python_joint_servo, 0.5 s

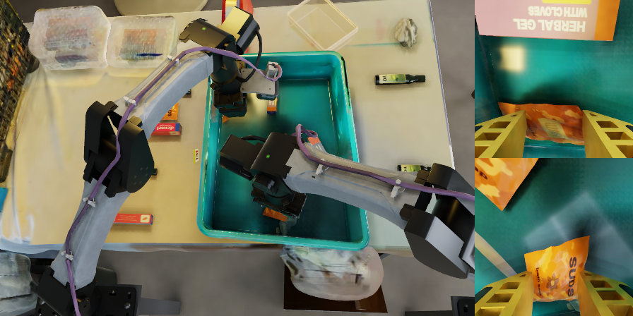R joints 63 139 116 -67 -1 85, 210 18 15, -2 0 -100, -38 -93 1, 33. L joints -32 151 139 -71 4 58, 446 111 18, 6 -11 -99, -100 0 -6, 45. Camera -1 0 846, 34 12 -93, 4 -99 -12
right.servo_j([1.099, 2.434, 2.028, -1.173, -0.011, 1.486])
right.gripper.move(0.033)
left.servo_j([-0.550, 2.640, 2.423, -1.240, 0.065, 1.013])
left.gripper.move(0.045)

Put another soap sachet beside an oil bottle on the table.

right.gripper.move(0.027)
left.servo_j([-0.555, 2.647, 2.431, -1.255, 0.059, 1.010])
left.gripper.move(0.030)
